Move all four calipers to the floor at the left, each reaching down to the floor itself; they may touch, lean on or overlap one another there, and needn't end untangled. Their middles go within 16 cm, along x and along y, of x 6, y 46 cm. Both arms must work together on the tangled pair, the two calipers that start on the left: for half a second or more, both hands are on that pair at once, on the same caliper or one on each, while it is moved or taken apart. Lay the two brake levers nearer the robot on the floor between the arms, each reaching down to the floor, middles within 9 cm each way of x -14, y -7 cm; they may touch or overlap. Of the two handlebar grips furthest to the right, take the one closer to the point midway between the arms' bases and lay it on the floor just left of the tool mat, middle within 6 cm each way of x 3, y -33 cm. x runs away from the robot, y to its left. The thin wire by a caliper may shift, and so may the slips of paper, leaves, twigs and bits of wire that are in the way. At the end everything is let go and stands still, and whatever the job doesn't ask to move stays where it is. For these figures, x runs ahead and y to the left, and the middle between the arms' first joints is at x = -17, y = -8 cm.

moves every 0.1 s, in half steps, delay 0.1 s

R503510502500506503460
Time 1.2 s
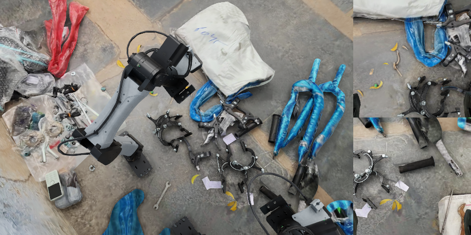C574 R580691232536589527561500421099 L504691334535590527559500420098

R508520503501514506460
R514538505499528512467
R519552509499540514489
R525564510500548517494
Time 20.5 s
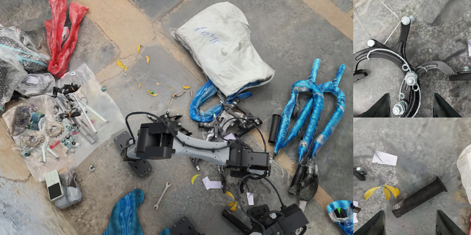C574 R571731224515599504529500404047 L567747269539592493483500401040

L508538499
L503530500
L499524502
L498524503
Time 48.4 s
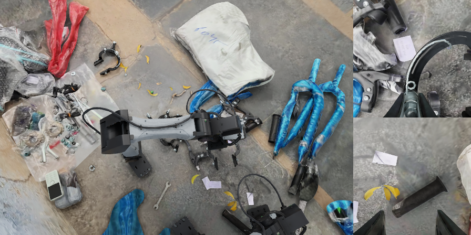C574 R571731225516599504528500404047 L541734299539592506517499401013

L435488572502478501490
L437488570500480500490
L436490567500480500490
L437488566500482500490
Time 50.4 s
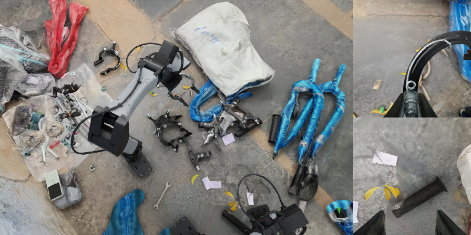C574 R571731225516599504528500404047 L496734357526593527571500430013

L452484569501482496490
L452484569501482496490
L455484571501482496490
L454484573501482496490
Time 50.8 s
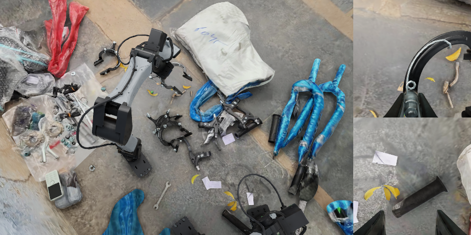C574 R571731225516599504528500404047 L487734371523593530580500439013

L454486573501482496490
L453486572501482496490
L452486569500480497490
L451486568500480497490
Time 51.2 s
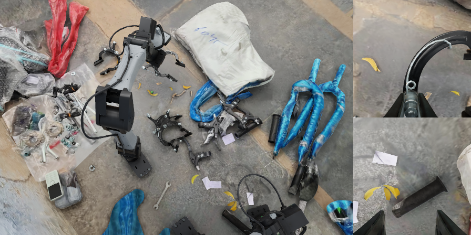C574 R571731225516599504528500404047 L480734382520592533585500447013

L451486568500480497490
L447488566500478497490
L445490566497476498490
L445490566497474498490
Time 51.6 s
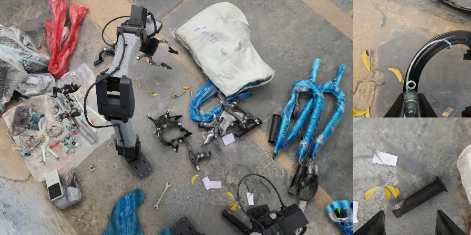C574 R571731225516599504528500404047 L472734394517592536590500456013

L442490566497476498490
L441492564496476499490
L440496562496476499490
L439502560496474499490
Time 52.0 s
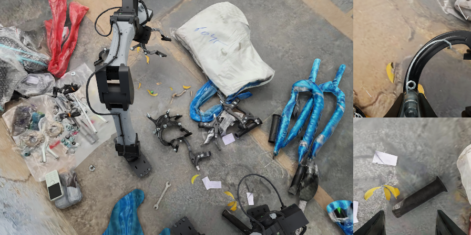C574 R571731225516599504528500404047 L463734408514591538594500467013

L442514556496472499490
L441524554494470501490
L451544543494466501490
L459556532496464499490
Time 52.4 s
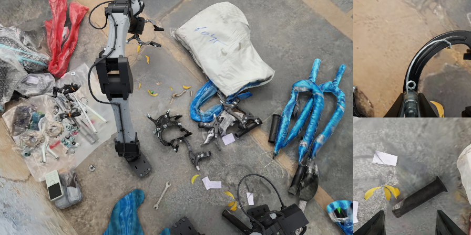C574 R571731225516599504528500404047 L455739419509592539598499479013

L472542514497470500490
L478538514500474500490
L480538510502478501490
L482542511502480501490
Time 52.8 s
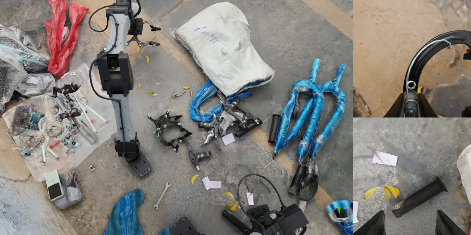C574 R571731225516599504528500404047 L453746420505592538600499490013

L483544510500482500490
L486536509500486500490
L490528507502490501490
L489522505502492501490
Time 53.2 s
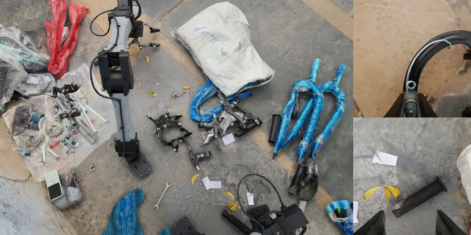C574 R571731225516599504528500404047 L452751421503593538600499495013

L489520505502494501490
L489520505502494501490
L491520506502494501490
L490520503499494502490
